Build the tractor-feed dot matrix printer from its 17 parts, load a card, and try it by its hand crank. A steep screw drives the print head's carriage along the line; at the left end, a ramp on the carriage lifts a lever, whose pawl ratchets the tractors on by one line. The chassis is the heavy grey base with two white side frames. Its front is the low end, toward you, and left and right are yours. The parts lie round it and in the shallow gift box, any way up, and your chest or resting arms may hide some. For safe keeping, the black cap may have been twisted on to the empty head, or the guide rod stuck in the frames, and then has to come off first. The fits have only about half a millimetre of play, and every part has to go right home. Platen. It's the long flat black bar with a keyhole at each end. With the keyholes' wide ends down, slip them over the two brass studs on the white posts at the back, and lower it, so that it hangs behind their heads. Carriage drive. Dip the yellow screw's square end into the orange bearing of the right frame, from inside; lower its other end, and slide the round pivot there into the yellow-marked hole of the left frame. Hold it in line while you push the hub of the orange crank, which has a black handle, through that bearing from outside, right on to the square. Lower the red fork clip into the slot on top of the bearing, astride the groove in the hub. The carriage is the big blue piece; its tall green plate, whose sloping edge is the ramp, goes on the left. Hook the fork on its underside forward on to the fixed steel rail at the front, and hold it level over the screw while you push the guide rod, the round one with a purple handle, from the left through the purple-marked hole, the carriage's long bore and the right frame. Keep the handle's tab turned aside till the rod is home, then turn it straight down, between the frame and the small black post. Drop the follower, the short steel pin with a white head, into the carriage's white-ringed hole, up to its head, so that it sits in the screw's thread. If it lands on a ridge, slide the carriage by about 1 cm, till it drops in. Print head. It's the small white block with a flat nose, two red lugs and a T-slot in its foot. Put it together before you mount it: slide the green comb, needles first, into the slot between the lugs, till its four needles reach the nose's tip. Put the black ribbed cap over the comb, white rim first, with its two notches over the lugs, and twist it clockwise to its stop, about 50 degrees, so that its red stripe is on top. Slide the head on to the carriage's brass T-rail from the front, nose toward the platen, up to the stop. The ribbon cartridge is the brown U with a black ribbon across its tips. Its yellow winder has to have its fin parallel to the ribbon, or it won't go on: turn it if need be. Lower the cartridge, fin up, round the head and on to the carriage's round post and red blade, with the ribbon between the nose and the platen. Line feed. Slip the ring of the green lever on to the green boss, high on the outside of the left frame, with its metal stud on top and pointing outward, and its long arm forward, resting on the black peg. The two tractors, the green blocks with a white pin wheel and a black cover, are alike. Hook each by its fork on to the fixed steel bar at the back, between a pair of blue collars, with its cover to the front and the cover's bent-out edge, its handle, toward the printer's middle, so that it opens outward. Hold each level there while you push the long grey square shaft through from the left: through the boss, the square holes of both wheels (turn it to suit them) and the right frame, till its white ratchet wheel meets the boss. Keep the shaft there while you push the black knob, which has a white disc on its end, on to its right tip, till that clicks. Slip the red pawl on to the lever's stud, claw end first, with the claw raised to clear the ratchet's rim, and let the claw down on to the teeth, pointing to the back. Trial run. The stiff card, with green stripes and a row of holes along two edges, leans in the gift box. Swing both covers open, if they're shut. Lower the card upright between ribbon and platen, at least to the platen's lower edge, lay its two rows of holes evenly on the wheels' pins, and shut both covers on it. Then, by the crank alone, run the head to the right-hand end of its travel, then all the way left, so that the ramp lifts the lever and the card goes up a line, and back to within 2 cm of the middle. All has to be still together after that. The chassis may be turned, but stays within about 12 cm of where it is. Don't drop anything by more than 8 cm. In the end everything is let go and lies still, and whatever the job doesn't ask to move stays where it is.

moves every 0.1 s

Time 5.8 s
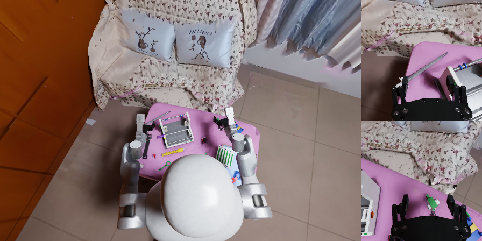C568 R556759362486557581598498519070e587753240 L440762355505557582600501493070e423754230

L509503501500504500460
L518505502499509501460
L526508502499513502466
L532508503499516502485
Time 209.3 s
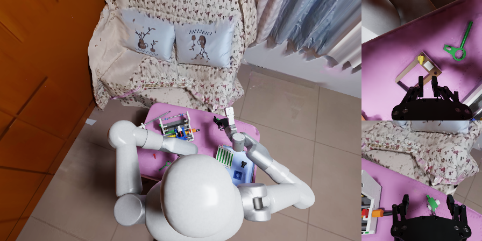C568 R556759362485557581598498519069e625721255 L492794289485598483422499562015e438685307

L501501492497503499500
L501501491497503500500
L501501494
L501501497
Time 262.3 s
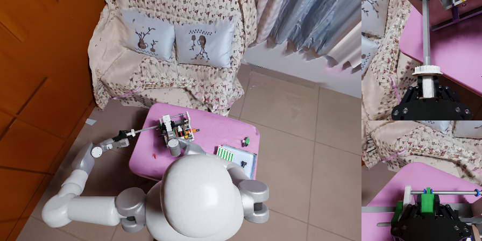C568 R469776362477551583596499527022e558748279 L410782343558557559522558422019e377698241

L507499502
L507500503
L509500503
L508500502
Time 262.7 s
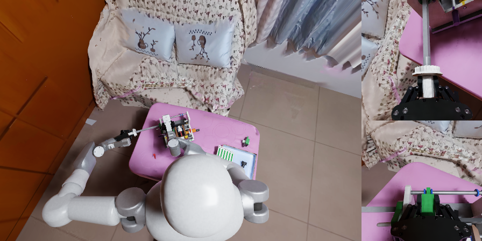C568 R469776362477551583596499527022e558748279 L413782344558557559522558422019e377698241

L507499502
L508499503
L509500503
L508500503
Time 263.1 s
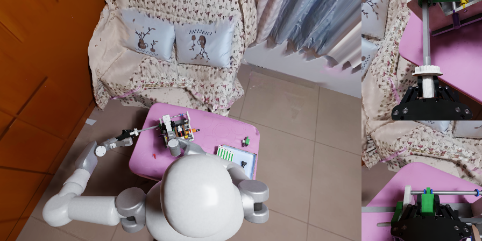C568 R469776362477551583596499527022e558748279 L415782344558557559522558422019e377698242

L507500502
L508499502
L509499503
L508500503
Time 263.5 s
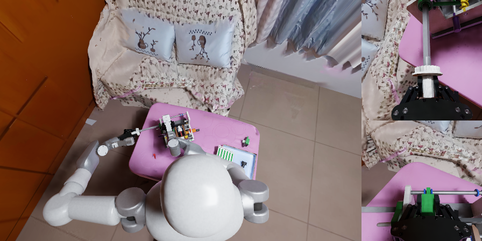C568 R469776362477551583596499527022e558748279 L418782345558557559522558422019e377699242

L508500503
L508499502
L508499502
L507499503
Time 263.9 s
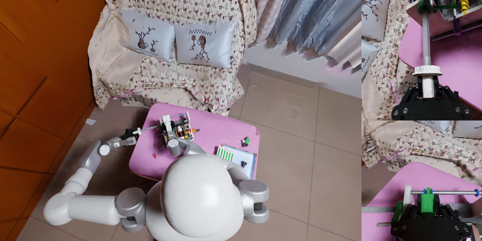C568 R469776362477551583596499527022e558748279 L420782346558557559522558422019e377699242

L505500502
L503500501
hold
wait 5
R500500500500500500514
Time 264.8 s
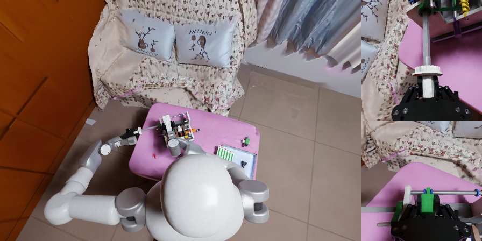C568 R469776362477551583596499527022e558748279 L421782346558556559522558422019e377699243

R500500500500500500505
hold
hold
hold
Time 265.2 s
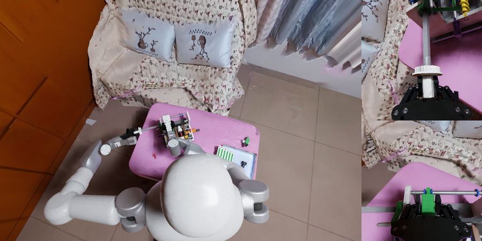C568 R469776362477551583596499527027e558748279 L421782346558556559522558422019e377699243

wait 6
R501495496
R502490492
R508484487
R514479484500501501500
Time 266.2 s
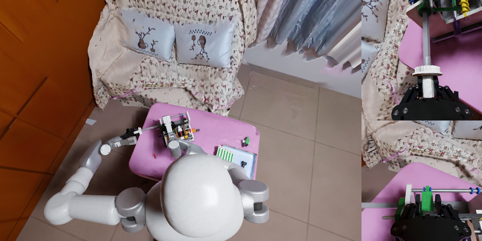C568 R471770358477551583596499527027e561749278 L421782346558556559522558422019e377699243

R526486490500503502512
R534496496500503502512
R533502500500503500508
R532505500500504501500e519507481
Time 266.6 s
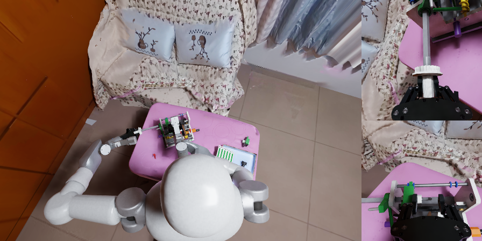C568 R482768357480549584597501523038e569750274 L421782346558556559522558422019e377699243

R534507500500505502500e519508476
R538513498499505501500
R523508499
R523508499500503500500
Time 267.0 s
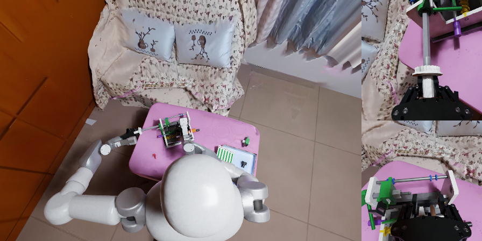C568 R494771356483549585598502518038e576752267 L421782346558556559522558422019e377699243

R529508498501504501500e517503478
R538513498501505501500e521503474
R522511496499503501500
R523510497499503500500
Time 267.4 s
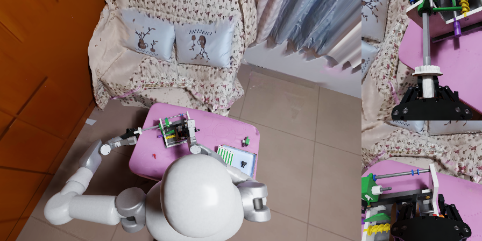C568 R505774355487548587599504513038e583753260 L421782346558556559522558422019e377699243

R529509497500504501500
R538514496500505501500
R523509497500503500500e510500483
R523508496500503500493e508500482
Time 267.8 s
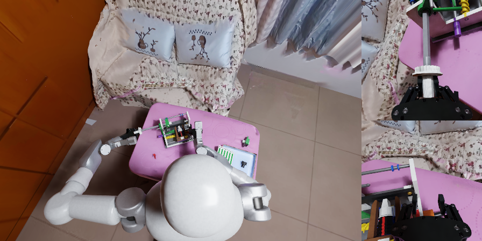C568 R515778355491548587600504508038e589752255 L421782346558556559522558422019e377699243

R528510494500505501493
R537513494500506500495
R522508496500503500500
R523508495499503500500
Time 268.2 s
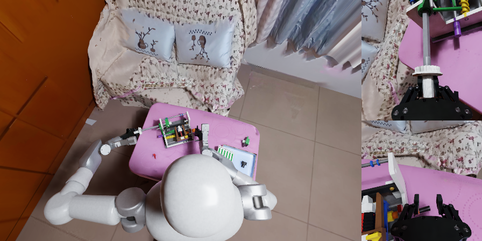C568 R525781353496547588600505502031e594750249 L421782346558556559522558422019e377699243

R529508494500504501500
R537511493500505500500
R523508495
R522507494499503500500
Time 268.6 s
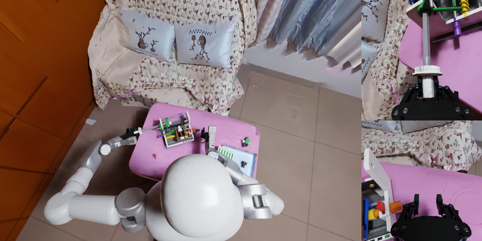C568 R537784350500547588600506497031e601747244 L421782346558556559522558422019e377699243

R529507493500504500500
R537509492500505499500
R522506494e508494487
R522505493499503500500e508494486
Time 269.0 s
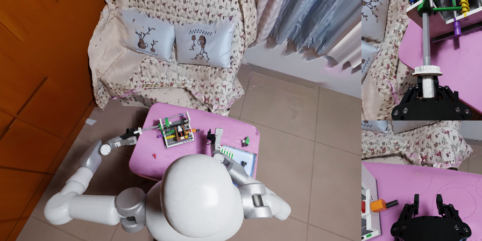C568 R548787348505547588599506492031e606743239 L421782346558556559522558422019e377699243

R529506491499504501500
R537508490499505499500
R523505493500503499500
R522504493500503500500
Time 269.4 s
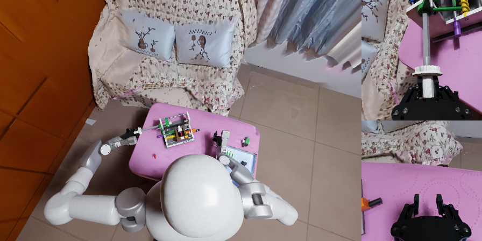C568 R559789344509548587599506486031e611739235 L421782346558556559522558422019e377699243

R529504491500504500500
R537506489499505499500
R522504492499503499500
R522503492499503499500
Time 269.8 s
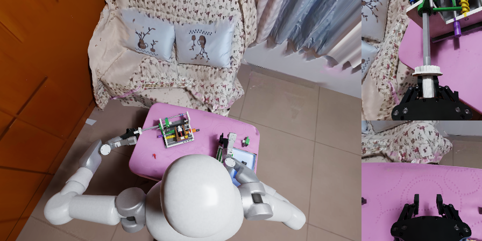C568 R569790341514548586598505481031e615734232 L421782346558556559522558422019e377699243

R529503490499504499500
R537504488499505498500
R522502492500503499500e506490490
R521502491499503499500e505490490
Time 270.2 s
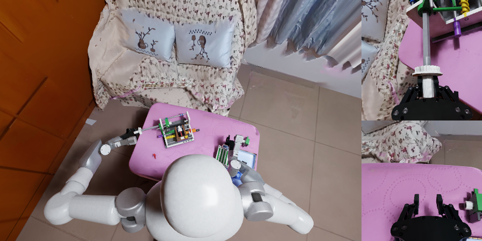C568 R580791337520549585597504475031e619728228 L421782346558556559522558422019e377699243

R529503488499505500500
R536503486499505499500
R522502491499503499500
R520501491499503499500
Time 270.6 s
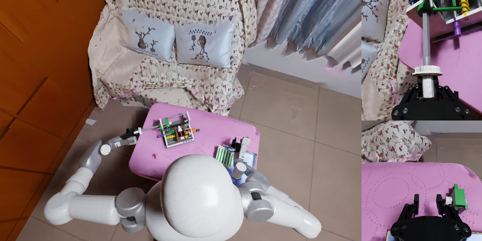C568 R591792333525549583595503470031e622722226 L421782346558556559522558422019e377699243

R524500490500504499500
R526501490499504498500
R521502491499503499500
R515501494
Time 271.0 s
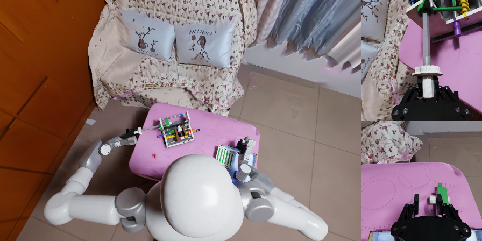C568 R598792330529549582594502466031e625718225 L421782346558556559522558422019e377699243

R512502494499502499500
R512501495
R511500496
R509500497500501499500e500497496
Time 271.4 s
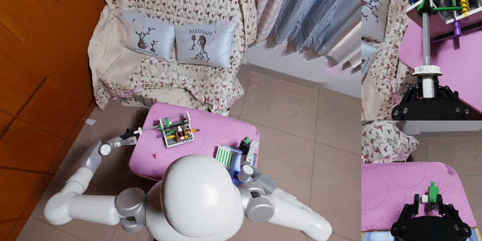C568 R603792328531550581593501464031e626715225 L421782346558556559522558422019e377699243

R508501497e499499495
R507501496499502500500
R508501496
R506500498
